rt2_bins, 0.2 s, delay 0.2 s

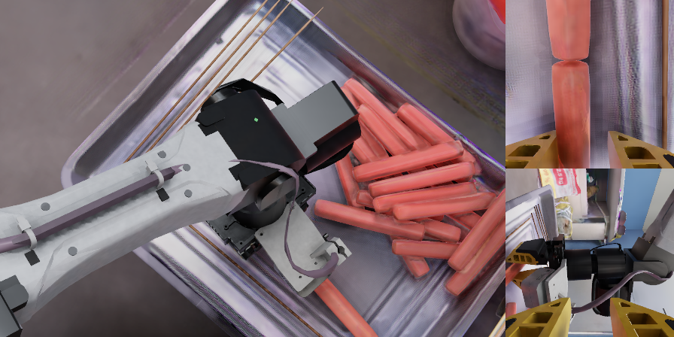R 163 -68 403, 35 94 0, 0 0 100, 26. L 269 51 269, -7 -11 -99, -92 39 2, 29. Camera 146 2 1001, 23 11 -97, 43 -90 0

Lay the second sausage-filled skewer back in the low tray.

0 128 128 128 128 128 128 184 128 131 138 127 129 127 172
